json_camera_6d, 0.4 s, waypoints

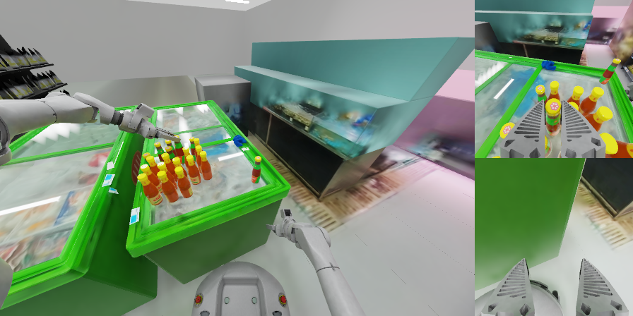R 241 411 823, -2 37 93, 100 0 2, 119. L -331 -109 741, 60 21 78, 62 50 -61, 35. Base. Camera 761, 0 -77 -64
{"right": {"position": [0.241, 0.411, 0.823], "rotation": [-0.006, -0.929, 0.370, 1.000, 0.003, 0.022], "gripper": 0.119}, "left": {"position": [-0.331, -0.109, 0.741], "rotation": [0.516, -0.839, -0.173, 0.616, 0.503, -0.606], "gripper": 0.035}, "base": [0.000, 0.000, 0.000]}

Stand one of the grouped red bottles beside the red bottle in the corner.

{"right": {"position": [0.241, 0.410, 0.823], "rotation": [-0.005, -0.929, 0.369, 1.000, 0.003, 0.022], "gripper": 0.119}, "left": {"position": [-0.327, -0.173, 0.697], "rotation": [0.516, -0.838, -0.178, 0.618, 0.508, -0.600], "gripper": 0.000}, "base": [0.000, 0.000, -0.001]}
